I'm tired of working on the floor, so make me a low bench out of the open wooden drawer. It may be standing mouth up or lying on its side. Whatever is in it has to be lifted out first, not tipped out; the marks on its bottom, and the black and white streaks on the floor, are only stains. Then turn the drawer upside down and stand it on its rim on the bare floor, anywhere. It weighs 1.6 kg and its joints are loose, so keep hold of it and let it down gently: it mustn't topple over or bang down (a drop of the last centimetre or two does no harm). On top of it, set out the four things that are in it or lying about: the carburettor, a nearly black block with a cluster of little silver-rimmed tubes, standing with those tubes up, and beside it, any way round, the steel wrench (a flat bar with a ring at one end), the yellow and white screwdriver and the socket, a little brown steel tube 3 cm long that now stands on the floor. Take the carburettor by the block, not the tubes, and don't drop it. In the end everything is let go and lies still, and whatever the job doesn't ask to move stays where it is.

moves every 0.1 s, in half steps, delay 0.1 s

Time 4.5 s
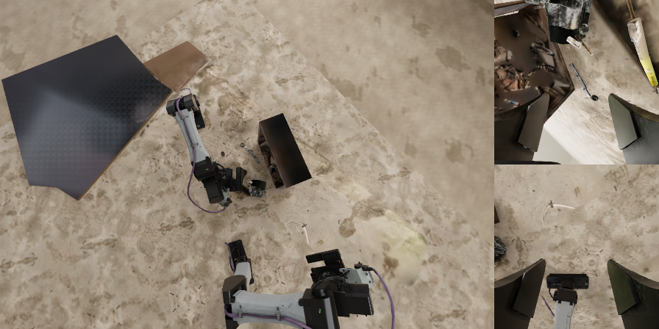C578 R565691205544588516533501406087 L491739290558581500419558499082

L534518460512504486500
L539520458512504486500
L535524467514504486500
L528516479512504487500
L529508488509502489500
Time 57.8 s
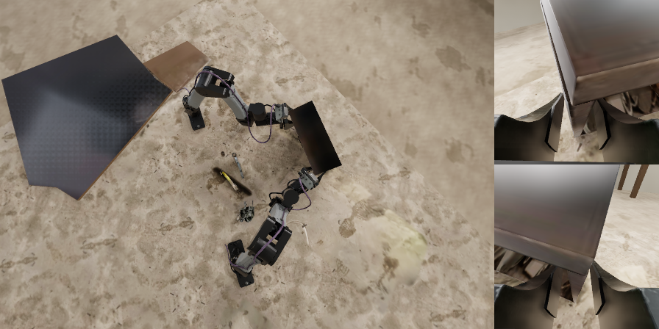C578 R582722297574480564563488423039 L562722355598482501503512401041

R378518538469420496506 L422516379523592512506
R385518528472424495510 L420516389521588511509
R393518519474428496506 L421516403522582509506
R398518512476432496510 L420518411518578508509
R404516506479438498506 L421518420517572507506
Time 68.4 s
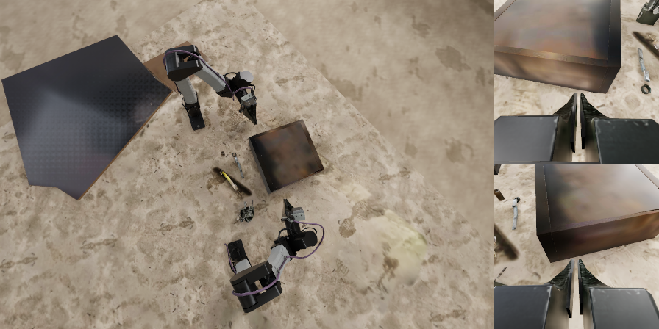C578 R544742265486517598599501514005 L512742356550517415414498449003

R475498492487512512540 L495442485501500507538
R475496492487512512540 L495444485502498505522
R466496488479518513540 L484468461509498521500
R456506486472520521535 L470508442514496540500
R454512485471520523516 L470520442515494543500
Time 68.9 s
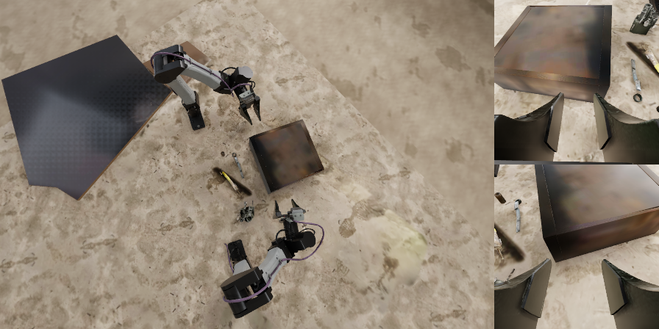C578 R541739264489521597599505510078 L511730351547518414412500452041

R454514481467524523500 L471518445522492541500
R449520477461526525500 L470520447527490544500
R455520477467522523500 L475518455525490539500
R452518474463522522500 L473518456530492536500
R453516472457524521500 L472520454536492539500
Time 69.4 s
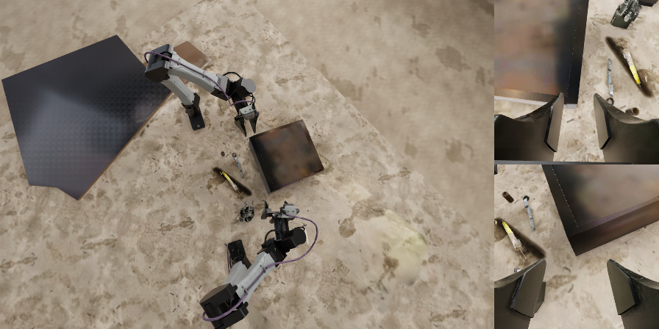C578 R532738262494535593599516500086 L505728336538537415411490456041

R462508478463520515500 L477518462530492532500
R462494478461518510500 L476522460535494530500
R459496474458520508500 L472536458545494534500
R466496477465516505500 L481534468538494529500
R461494473461514499500 L478528465543496522500
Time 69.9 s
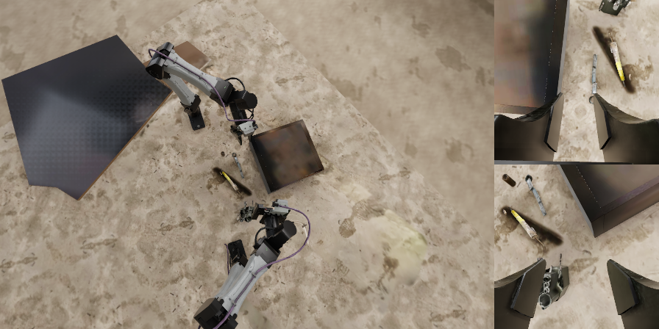C578 R521738260495555583597524491086 L499726323528556422409488459041

R457496467456514497500 L475530466548496520500
R444488468452508491500 L470526447556500517500
R445484464450506486500 L468528441557502513500
R458488461454506481500 L476554464554496510500
R470494462461506480500 L485576485549492507500
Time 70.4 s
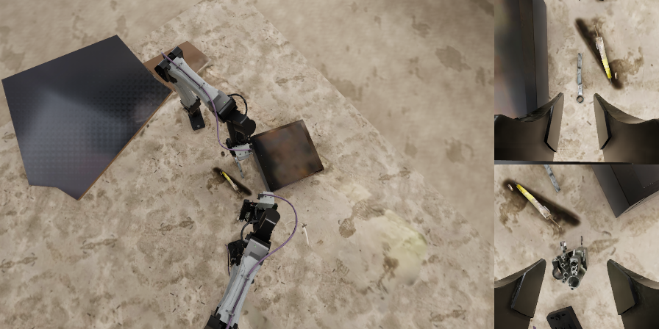C578 R508735257493574567598518489086 L493724308518575436406493466041

R482504465465508479500 L490584498543490505500
R493506469473508482500 L497570501533490503500
R502500479481508483500 L506554500522490498500
R506494485487508484500 L511546505513490499500
R506492492491506485500 L511546505509490499500
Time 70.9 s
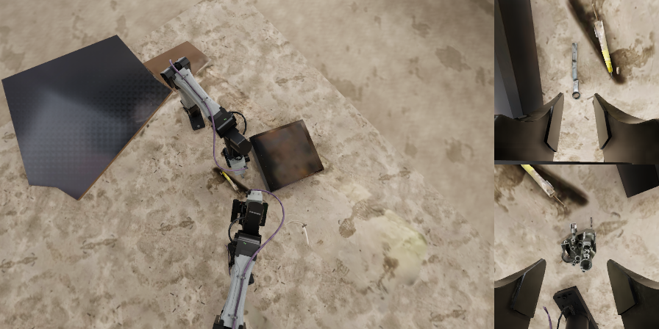C578 R501735252497585553599509490086 L490733306516586451406498467041

R504492495493504486500 L510550502509490499500
R506494496495506487500 L510558502508490501500
R505492498496504488500 L510558502508492501500
R505492498496504488500 L509558499506492500500
R507490499496504488500 L509556499506492500500
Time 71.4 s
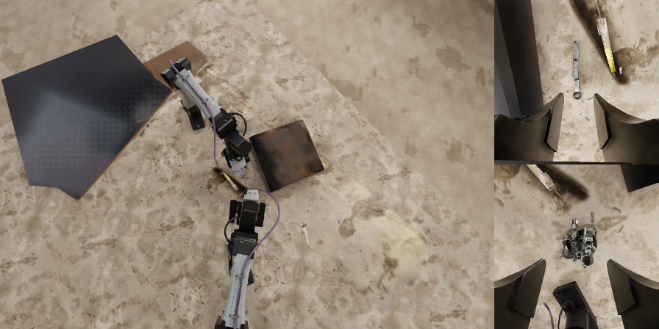C578 R500735251500587549599505491086 L490736306516586452406499466041

R509490499498504490500 L509550499506492500500
R511492500499506491500 L512544498506492500500
R511492500499506491500 L509540499506492500500
R510492502501506492500 L509540499506492500500
R510492502501506492500 L508538501506492500500
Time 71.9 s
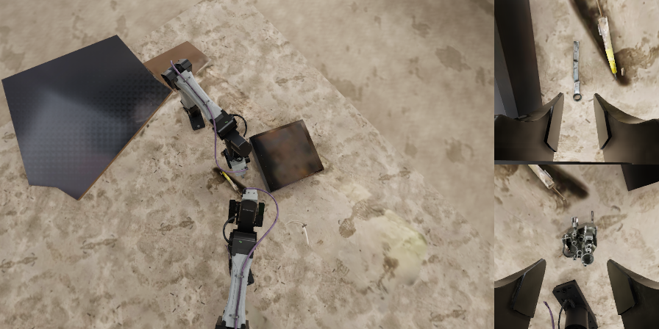C578 R499735251501588548600503491086 L490738306516586452406499466041

R507492503500504494500 L508538501506492500500
R506494502 L506534502506494500500
R504496502 L504520500
L503506497
hold
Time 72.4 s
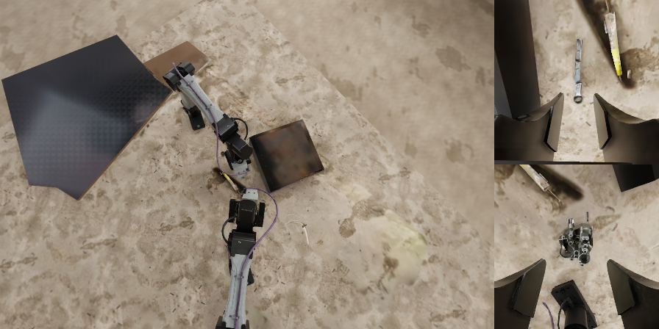C578 R501734251505588548599500489086 L491743306517588455407499463041

hold
hold
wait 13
R500530500 L497522501
R500560500500496500500 L498546499
R500566500 L501544498
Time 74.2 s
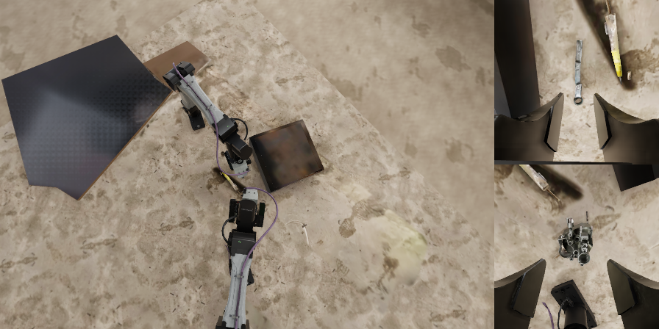C578 R501735251505588548599500489086 L490744307517588456407499463041

R502578501 L508548490497502497500
R504580512507494499500 L514548482494504493500
R503592514507492499500 L515556480492504492500
R503592514506492500500 L515558480494504493500
R503584519511490500500 L515552478492504492500
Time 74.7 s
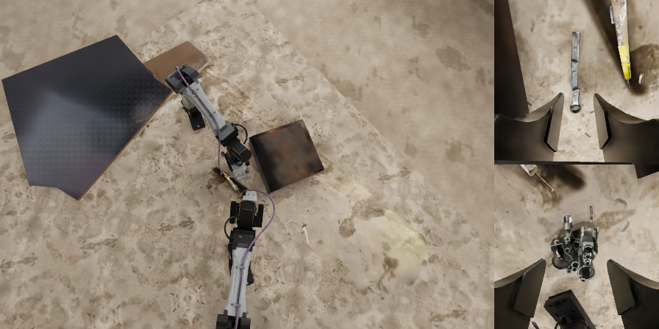C578 R501751248505590543600499491086 L488757308514590458407498463041

R502566522513492501500 L518538477490504492500
R502554520513494501500 L517530479490504492500
R502540520513496501500 L517520481492504492500
R503534514511498500500 L516516483492504492500
R501524509508498501500 L512514486494504493500
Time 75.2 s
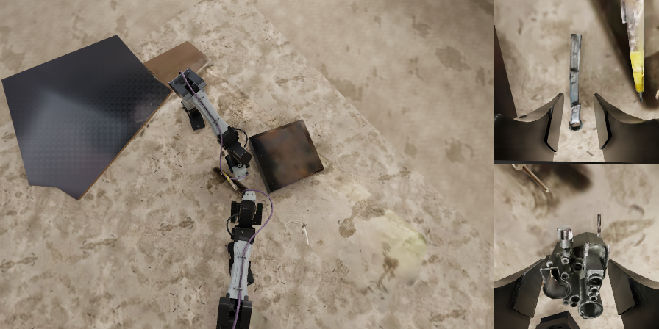C578 R501763250504589545600499494086 L489765307515589457407498463041

R500516504506498500500 L512514487493504495500
R501512503506498500500 L509510489495504496500
R501514498 L508510492
R500516494 L504510495
R500516494 L503510497
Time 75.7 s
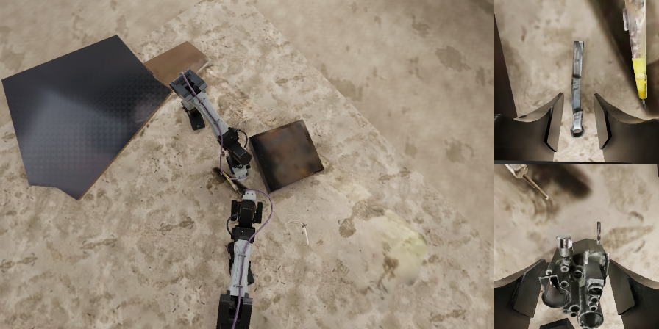C578 R501764251504588547600499494086 L490766306517588455407499463041

R500510496501498503460 L503510497
R500502500502498501460 L502510496
R499500502502498501460 L501510498
R499500502502500501460 L501510498
R499500502502500501460 L500510500
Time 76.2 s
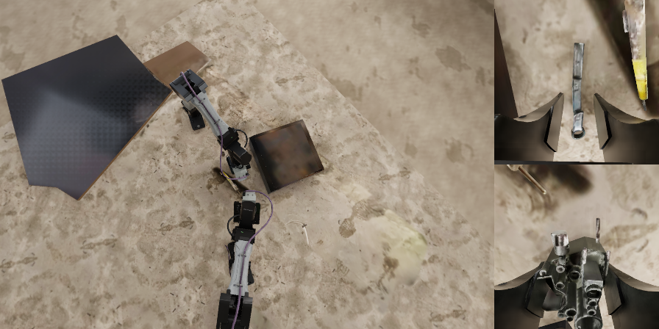C578 R501765250503588547600499494066 L491766305517587455407500464041

R499500502502500501460 L500510500
L500510500502502501460
L499510502502502501460
L500510504502500501478
L495510507503500503494
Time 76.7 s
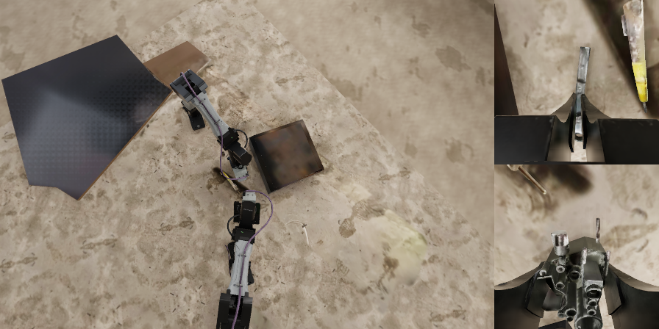C578 R501765250503588547600499494066 L491766305518587454406500465006

L495510507503500503494
L495510507503500503494
R499472502 L495510507
R499446502 L495510507
R499408502 L495478507
R501372509 L495446507
R501348518507500499490 L495404507
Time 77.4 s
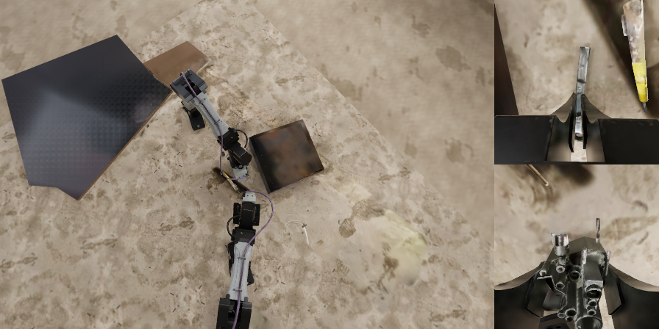C578 R500761249502589545600500495066 L491766305518587454406500465006

R502348510 L499362502
R500378494 L504344495
R499402482 L503346497493500495494
R498434480 L495390507
R498452484 L490432513
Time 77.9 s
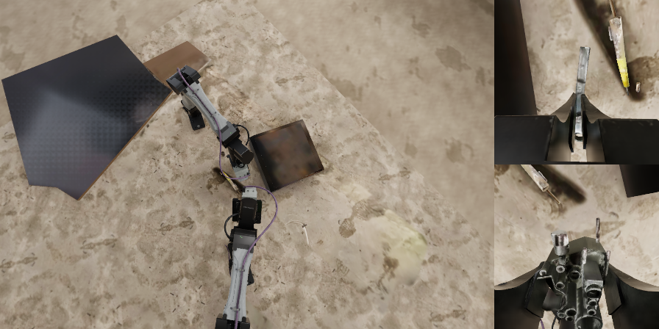C578 R501740252502588547600500495066 L492750304517588455406500465006

R499462491 L490452513
R501464498507500499490 L495452507
R502460505510500498490 L499450502495500496494
R503460508512500498490 L503448499493500495494
R502464510510502498490 L504450495492500492494
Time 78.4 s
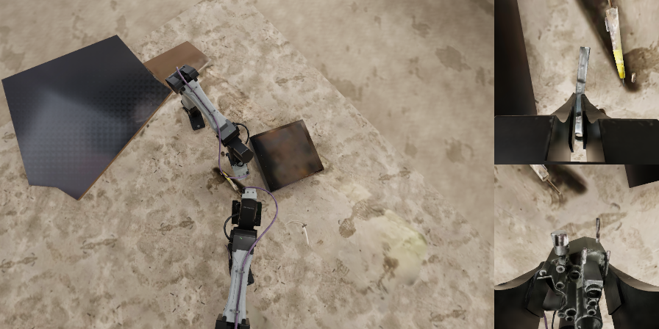C578 R500738250502590544600500495066 L490748306514590458406498465006

R501476507507502499490 L504460495492500492494
R501492503 L502480496
hold
L500506500
L502506501
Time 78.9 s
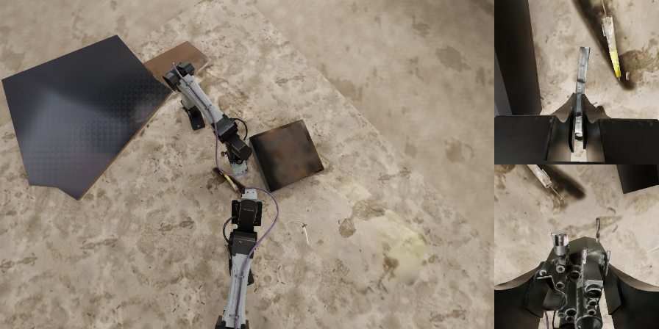C578 R501734251502588548600500495066 L491742305517587454406500465006

L503506499
L503506499
L501506498
L503506499
L503506499
L503506499
L501504498
L501504498
L503504499
L503504499
L503504499
L501504498
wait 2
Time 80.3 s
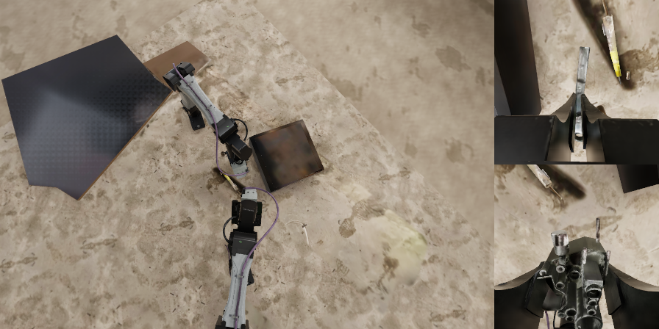C578 R501734251502588548600500495066 L491742305517588455406500465006

hold
R524498521500506500490
R546496541500514500490
R549494544500514500490
R555492555504512500490
R558490559505510498490
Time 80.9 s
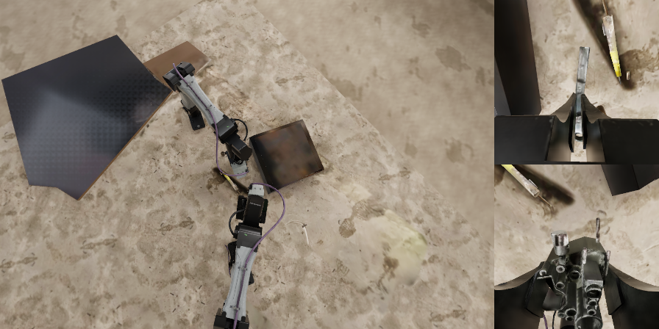C578 R507735255506589546599500486066 L491743305517588455406500465006

R566490566505510498490
R546492551
R546492551504502500490 L504482502501496503494
R550490553503500499490 L507464505501492503494
R563492563502502501490 L508446508503488503494
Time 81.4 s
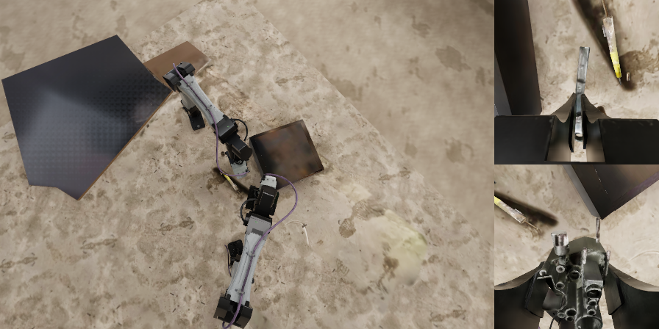C578 R517733264511588546597500477066 L491741304517587454406500465006

R546496547 L499460513504490506494
R544496546502498501490 L498478525509480510494
R546496551502498501490 L500496537513470516494
R559494561502500501490 L509496541513462516494
R543500542 L508498534511468515494
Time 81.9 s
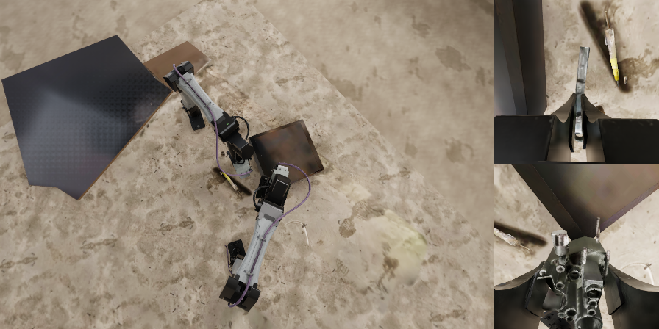C578 R529732275515588546596499472066 L494735304521587455409500459006

R544502540 L506500533510466513494
R546500545501496503490 L505502535509464515494
R560498559 L511500537511460515494
R542504539498496504490 L509500532510466513494
R538506533496494505490 L509498532508466512494
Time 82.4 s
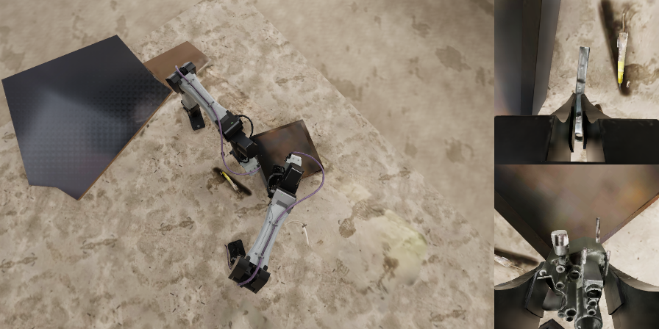C578 R541730285517586548595498468066 L498734306525589461418498443006

R539506536495494507490 L506500533510464513494
R553504550496494505490 L512498535510458513494
R538510533496494505490 L509500532509466510494
R537512526493494506490 L505500535509466510494
R538512529492494508490 L507500535508464512494
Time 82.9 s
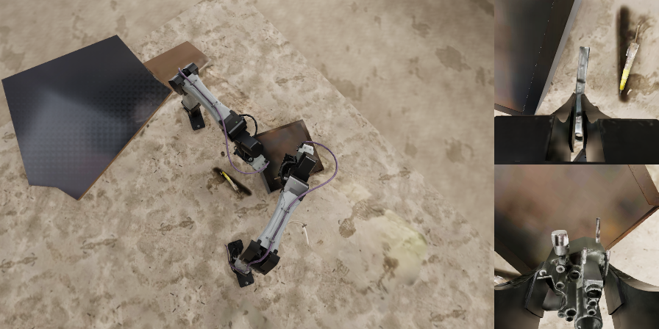C578 R552729295519585549594498467066 L502734309529590467429498430006

R553508546495494507490 L513498536510458513494
R537512530495494507490 L508500534509466510494
R534522523491492507490 L507502535509462510494
R533528525489492511490 L507502540509458510494
R536526532492492510490 L511500537509458510494
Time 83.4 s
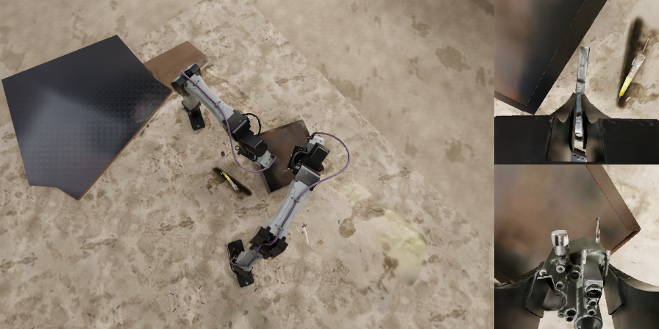C578 R562728304520585549594497466066 L506733311532591474442497418006

R524554516489492511490 L517498542509450510494
R503578493484492513490 L520498545510444508494
R488580482484492513490 L525498549510438508494
R486576486489492511490 L526498552511436509494
R489566491492492508490 L525498554510434506494
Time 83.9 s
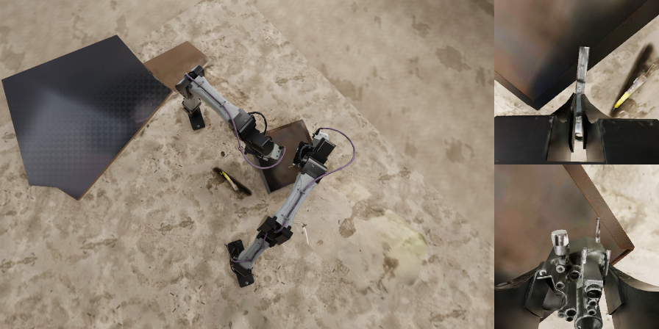C578 R568735308518587546594498467066 L513732315537592485467498406006

R494542500498492504490 L524498553510434506494
R500520506504492502490 L520498556511434505494
R501520509506492500490 L523498555512434503494
R499520508506494500490 L524498557510434502494
R501518509506492500490 L523498559511434500494
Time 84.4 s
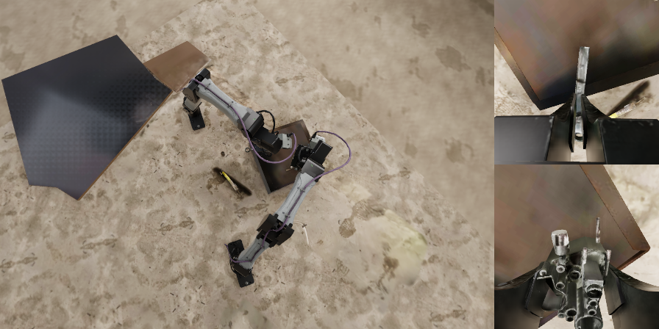C578 R566741306516589543594499467066 L522731320541591500502499400006

R501518509504492502490 L523498559512434498494
R499520508504492502490 L523498559512434498494
R499520508504494502490 L523504559510434496494
R499518508504494502490 L522510561511436494494
R499518508503494503522 L509534556512448498494
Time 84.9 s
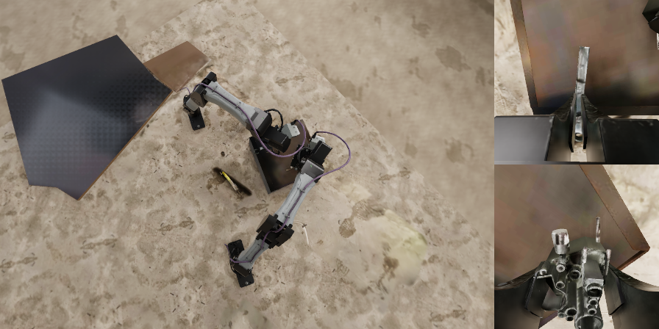C578 R566741307516589544594499467066 L531730325544589515536497407006

R499518508501494503522 L502554546511460500494
R500518506501494503519 L494556536510474502494
R493526491493496506500 L489560532511482505494
R490530483491498507500 L496544524508488501494
R491528481491500507500 L500534522507490499494
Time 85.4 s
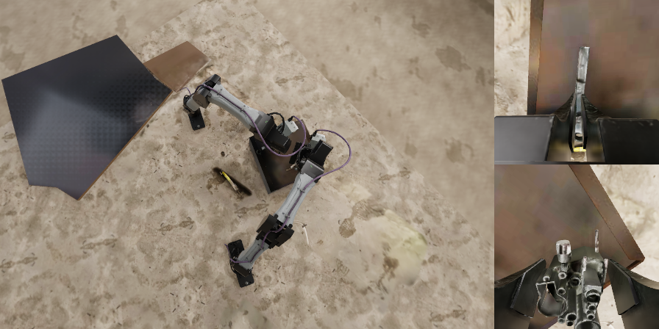C578 R567740310517586549595499470087 L531738329541588524551499414006

R493490484497500503500 L498532521506490500494
R498448490503500497500 L495530522508490501494
R497448492 L495522524508490501494
R497420492507500494500 L495522524508490501494
R497390492512502492500 L495522524508490501494
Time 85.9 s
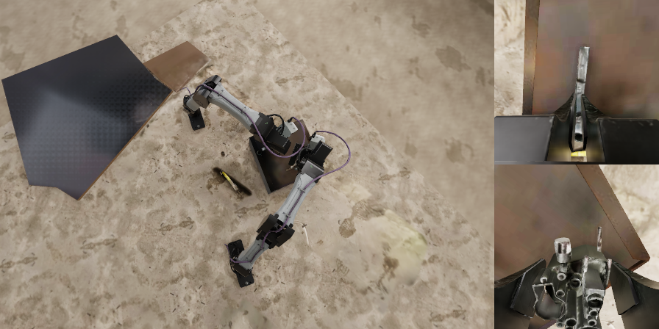C578 R567741309515586548595500470087 L532740329542588524551499414006

R495372491515502489500 L493522523508490501494
R485364474515502489500 L493520523508490501536
R476360460513502490500 L493520523507490503536
R472370454512502492500 L494518519506492502527
R459406436503502497500 L496518509
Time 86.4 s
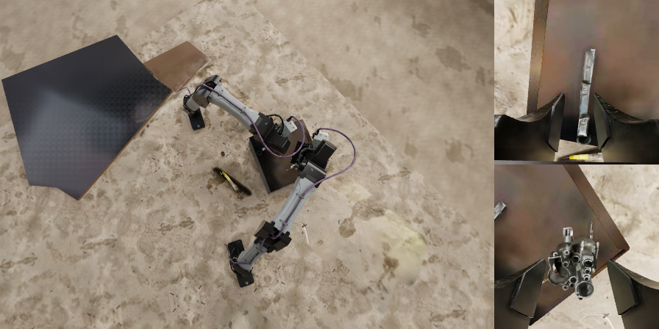C578 R567725308520581555595497470087 L532741331542587527553501415039

R449444418494502504500 L497518507
R444468410488502508500 L497518507
R445470408489502506500 L497492507
R443466407491502507500 L497466507
R444462410491502505500 L497444507
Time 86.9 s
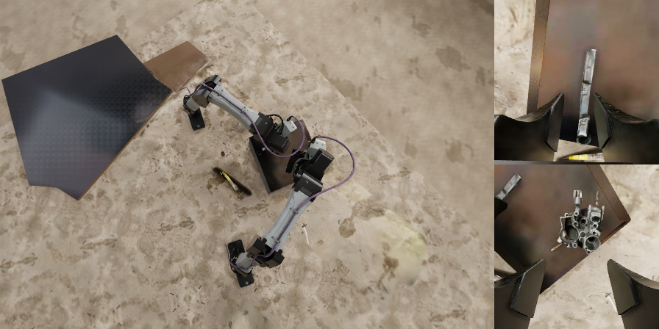C578 R559718296518583552595498470087 L532740331542587527554500416041

R444460410491502505500 L481432505501508507510
R441464407491502505500 L458436508503520514510
R441470407489502506500 L439450512507526520506
R444472410489502506500 L422456505504540521500
R449474414489504506500 L412458498499550519500
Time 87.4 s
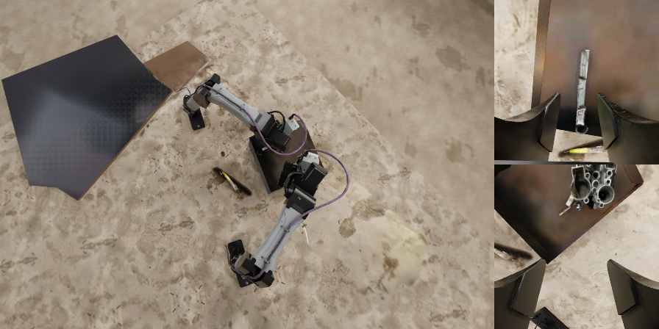C578 R550714282516586549595499470087 L532734331542587526550501414051

R460482434491502505500 L401464494497560518500
R472486452492502503500 L405472484494564515500
R483488469495502502500 L417482475491566511500
R485490474495502502500 L425486473490568509500
R487490475 L427486472488568508500
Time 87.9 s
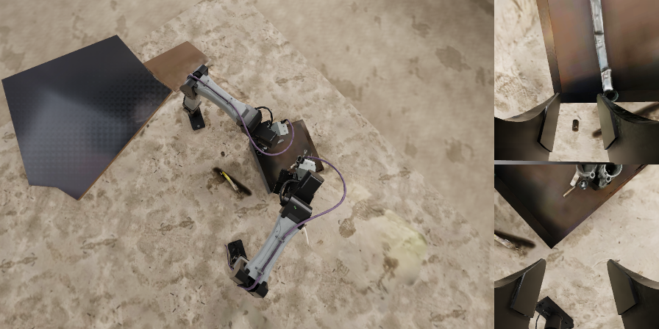C578 R546712275515587547595500469087 L516734332538591515522507403051

R487488475 L430484471487568505500
R488488478 L431482469486568503500
R492488484 L431484469487570501500
R498492490 L432484472487570501500
L432484472487570499500
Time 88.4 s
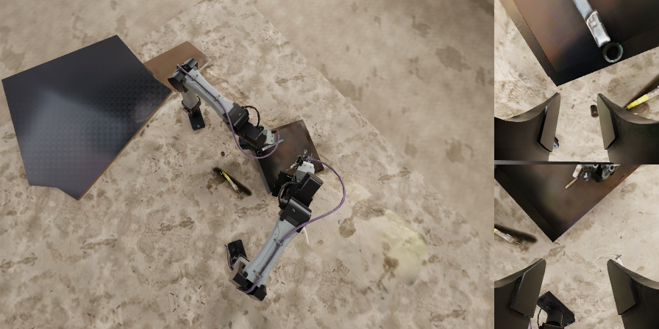C578 R544711272514588546595501469087 L503737329536593499486505401051

R504502500 L434484471486568498500
R504502502 L432486470486568498500
R506502502 L434486471486570497500
R506502502 L433488473484570496500
R504502502 L433486473484570496500
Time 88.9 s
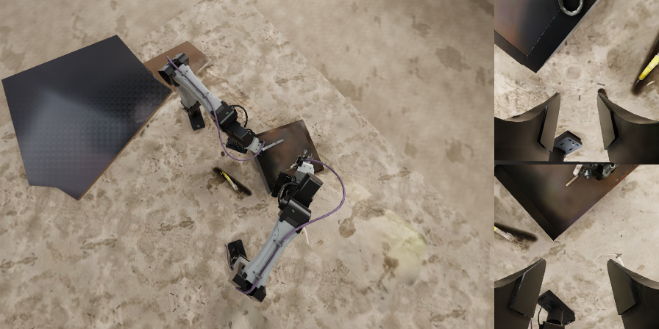C578 R543710272514588546595501469087 L492739327533593485452502412051

R503502503 L433486473483568495500
R503500503 L434486471483570493500
R503502503 L438488472483566493500
R503500503 L452484474485552494500
R503500503 L459484474485548494500
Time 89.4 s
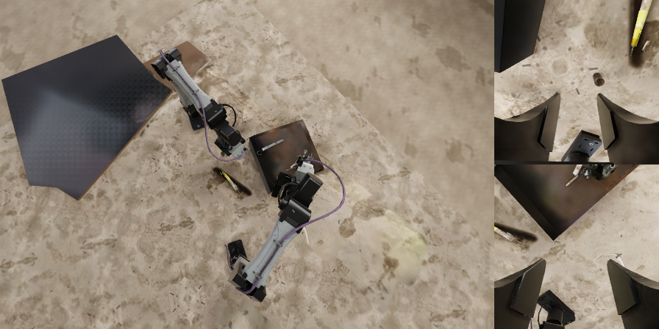C578 R543710272514588546595501469087 L481741325526592471425501434051

R503500503 L462484478484544496500
R503500503 L461484480484542496500
L463482480486538497500
L469480481486532497500
L469482481486530498500
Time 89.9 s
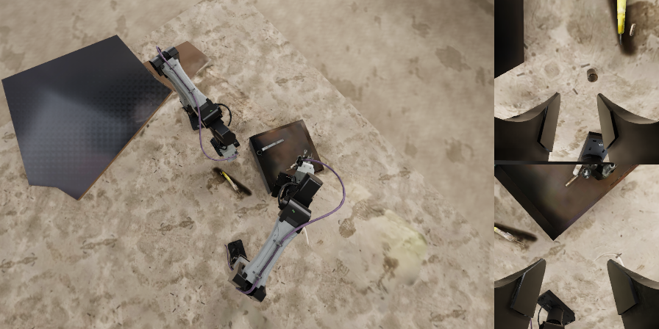C578 R543710272514588545595501469087 L476742324523591465414502449051

L468482483486530498500
L466482482486530498500
L466482482486530498500
L472482484487524499500
L478480485489520500500
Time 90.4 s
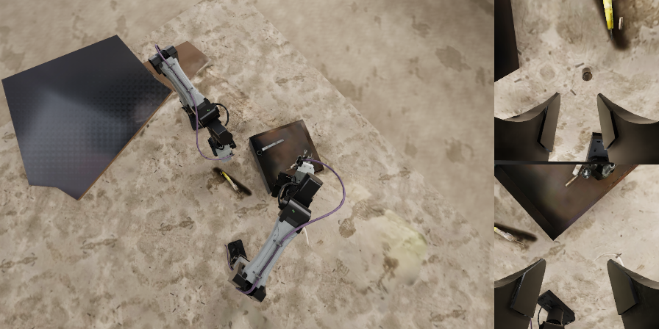C578 R544711272514588545595501469087 L473742323520590461409502458051

L480480485489516500500
L482480486489514500500
L482480486489514500500
L484480487488514502500
L485484489491512501500
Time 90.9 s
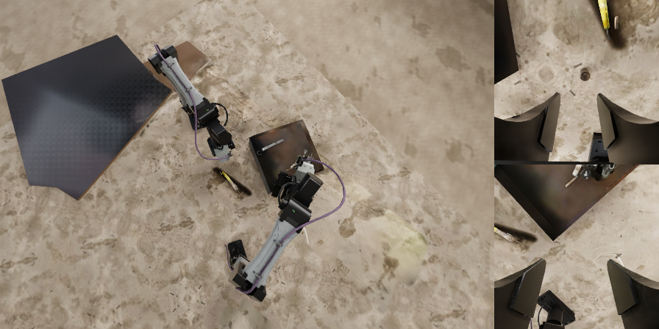C578 R544710272514588546595501469087 L472742323519589459408502461051

L488490493493508501500
L493496497
hold
hold
hold
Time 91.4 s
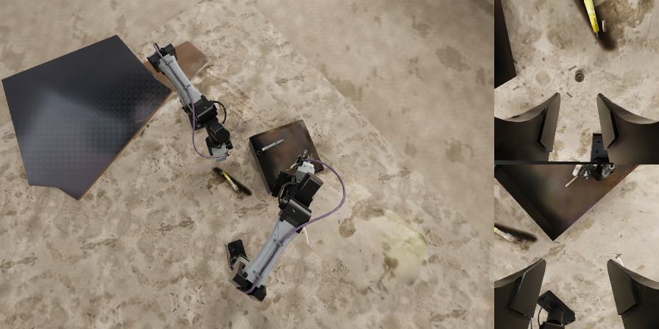C578 R544711272514588545595501469087 L471740321517587454406500466051

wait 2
L502526496
L501550492
L502574490502500501500
L504584484
L509570482
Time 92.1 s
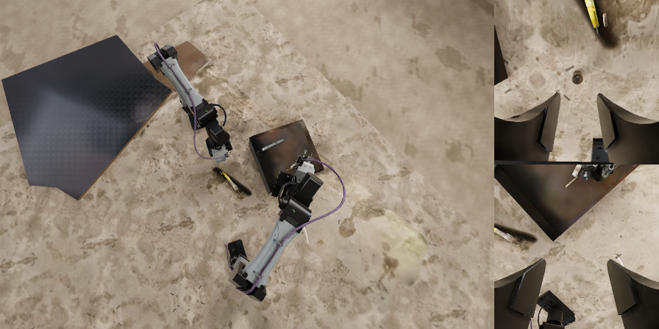C578 R544710272514588546595501469087 L469748322515588455406499466051

L509560482
L515550480495500496500
L511550483
L509552489
L508542490
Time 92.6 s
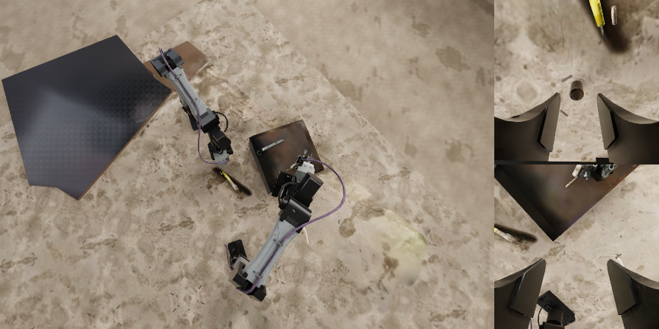C578 R544710272514588546595501469087 L469760321515588455406499467051

L509534489
L508522490
L506516492
L504512495
L501512498
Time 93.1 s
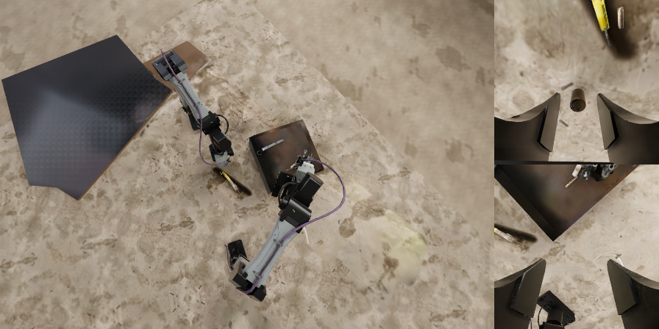C578 R544710272514588546595501469087 L470763320516587453406500467051

L500514500
L499514502
L499512502504498502460
L499506502502498501460
L500502500500498500465
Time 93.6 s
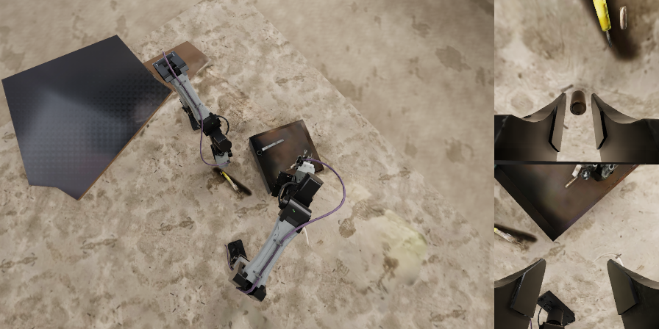C578 R544710272514588546595501469087 L470765320516587454406500467027

L502502501500498500481
L502502501500498500481
L500502500500498500481
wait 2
L502470501
L501438503
L500396500
L503356499
